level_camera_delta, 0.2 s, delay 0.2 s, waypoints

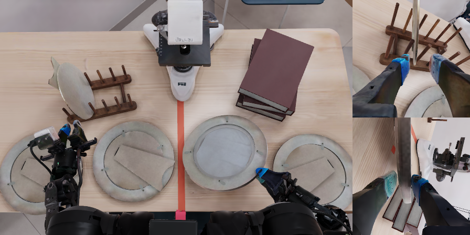R 207 892 165, -68 39 62, -29 -92 26, 19. L -287 860 291, -8 35 93, 91 -35 21, 24. Camera 998, -1 94 34, 100 1 0

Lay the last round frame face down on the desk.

R502515501499499500523 L500500500500500500501
